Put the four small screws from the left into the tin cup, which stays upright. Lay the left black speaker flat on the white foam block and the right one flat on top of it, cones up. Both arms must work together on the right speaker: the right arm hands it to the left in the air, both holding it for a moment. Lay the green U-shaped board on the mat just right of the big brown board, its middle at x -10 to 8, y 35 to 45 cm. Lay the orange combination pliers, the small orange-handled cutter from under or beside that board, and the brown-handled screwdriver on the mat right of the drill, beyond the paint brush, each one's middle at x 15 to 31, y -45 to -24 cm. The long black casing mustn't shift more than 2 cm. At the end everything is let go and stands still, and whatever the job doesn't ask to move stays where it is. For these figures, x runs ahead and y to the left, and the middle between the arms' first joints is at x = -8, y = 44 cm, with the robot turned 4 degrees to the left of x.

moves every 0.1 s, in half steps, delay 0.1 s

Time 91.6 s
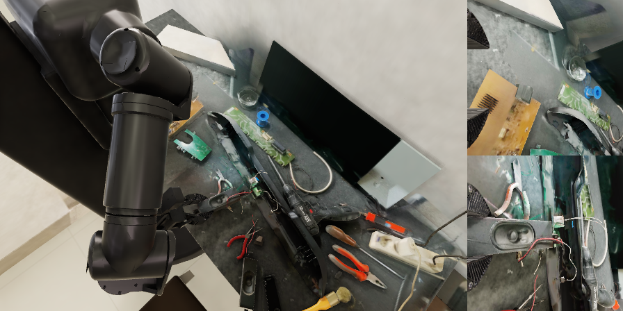C562 R478725323571562534542501409042e456620268 L426697459567571478469500405068e337581473

R463416594511482496490
R466424604513480495490
R476434616514478496490e495488496
R480442623513478499490e496494498
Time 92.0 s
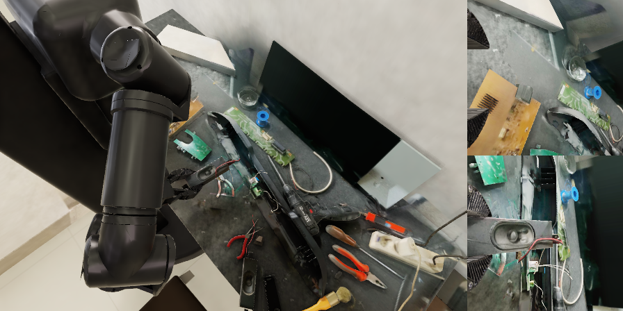C562 R470710342567557548555505417042e457616266 L426697459567571478469500405068e337581473

R497450628512478497490
R504456632512476497490
R512464637511472498490
R518470640510472497490
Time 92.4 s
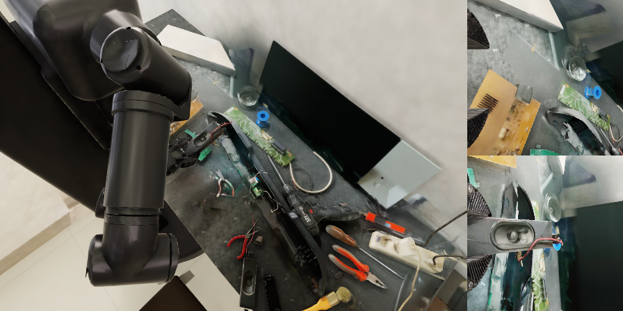C562 R468702367557553563569510429042e459618267 L426697459567571478469500405068e337581473

R524474642508472498490
R524476642506470499490
R525474644508466498490
R525476644508466498490e525566550
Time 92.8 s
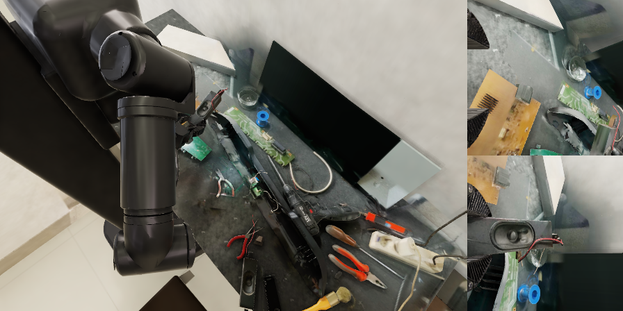C562 R470700395541551576584512447042e464628273 L426697459567571478469500405068e337581473

R525478644504464495490e526572564
R526480642503464493490
R530480645504462491490
R530484645504462491490
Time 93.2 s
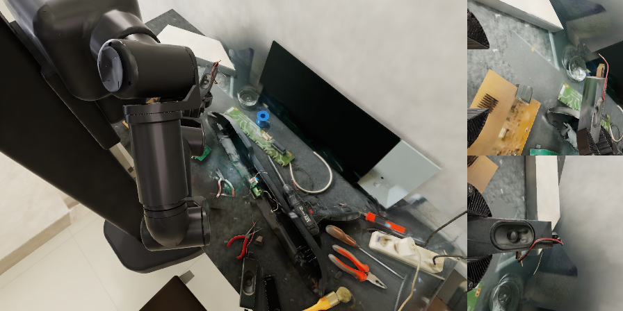C562 R472699422518551584595511472042e471642287 L426697459567571478469500405068e337581473

R529494643503460489490
R529500643501460490490
R528508641497460490490
R527512640495460491490
